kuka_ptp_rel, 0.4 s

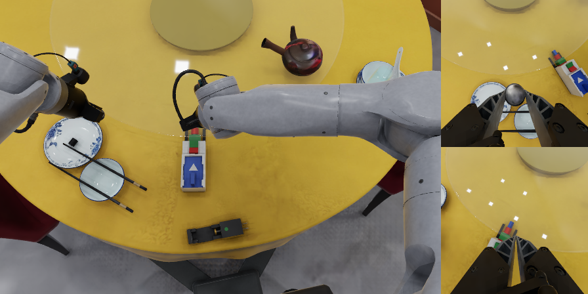R joints -11 -63 -14 -92 131 22 -56, 486 -16 118, 41 9 -91, 24 -97 1, 0. L joints -12 -43 36 -77 -84 45 -21, 522 245 165, 23 -20 -95, -64 -77 0, 34. Camera 104 19 856, 37 -7 -93, -19 -98 0

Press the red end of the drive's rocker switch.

R: PTP_REL {A1 -5.89, A2 -5.98, A3 -1.72, A4 -0.75, A5 -1.34, A6 -10.45, A7 -5.41}
L: GRIP(22.3)
